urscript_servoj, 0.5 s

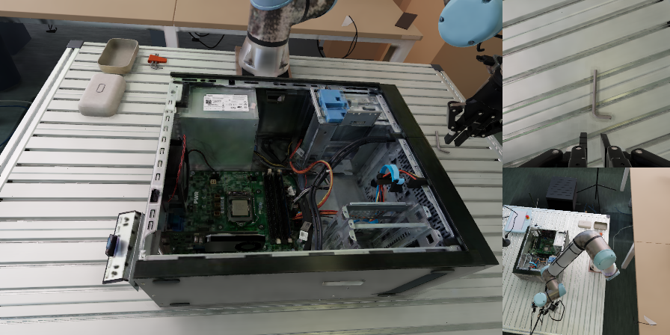R joints 127 -74 114 -131 -89 57, -418 333 60, 0 0 -100, -94 34 0, 18. Camera 129 734 483, -12 -59 -80, -99 6 10
servoj([2.2115, -1.2833, 1.9958, -2.2835, -1.5577, 0.9874])
rq_move(203)

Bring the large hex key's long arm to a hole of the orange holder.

servoj([2.2340, -1.2610, 2.0067, -2.3184, -1.5594, 1.0266])
